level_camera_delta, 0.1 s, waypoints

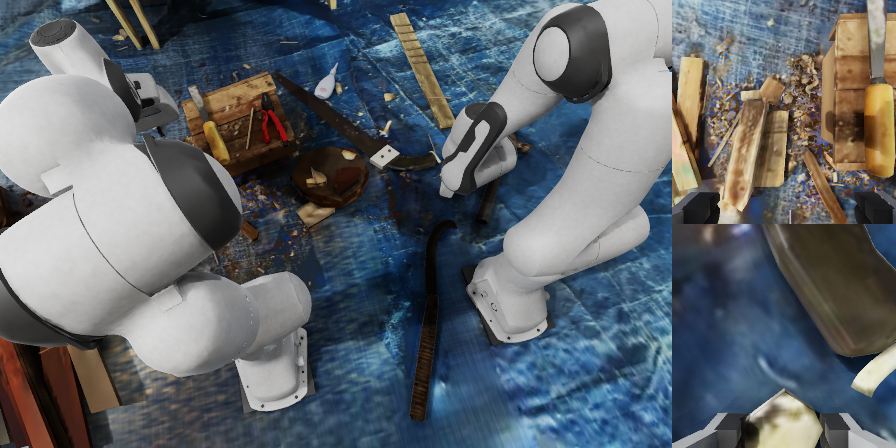R 331 957 574, 0 100 0, 28 0 96, 40. L -434 673 501, -2 100 6, 91 0 41, 75. Camera 970, 0 92 40, 100 0 0

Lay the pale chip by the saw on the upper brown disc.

R500480500500501500495 L500500500500502500503
